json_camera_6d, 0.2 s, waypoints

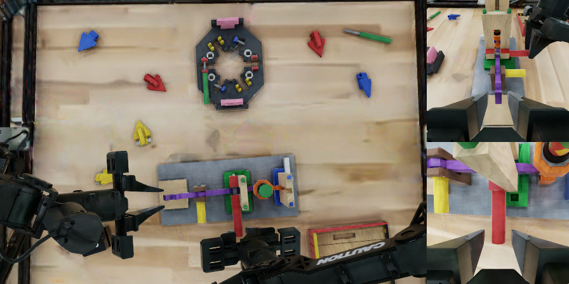R 52 181 798, -24 -18 95, 97 -8 22, 33. L -104 108 750, 84 -3 55, 7 100 -5, 26. Camera 870, -3 -5 -100
{"right": {"position": [0.052, 0.181, 0.798], "rotation": [-0.037, -0.980, -0.197, 0.971, -0.082, 0.224], "gripper": 0.033}, "left": {"position": [-0.104, 0.108, 0.750], "rotation": [0.544, -0.077, -0.835, 0.070, 0.996, -0.046], "gripper": 0.026}}

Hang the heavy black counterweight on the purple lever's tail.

{"right": {"position": [0.055, 0.187, 0.771], "rotation": [-0.041, -0.978, -0.203, 0.974, -0.085, 0.208], "gripper": 0.033}, "left": {"position": [-0.104, 0.108, 0.750], "rotation": [0.545, -0.076, -0.835, 0.069, 0.997, -0.046], "gripper": 0.027}}
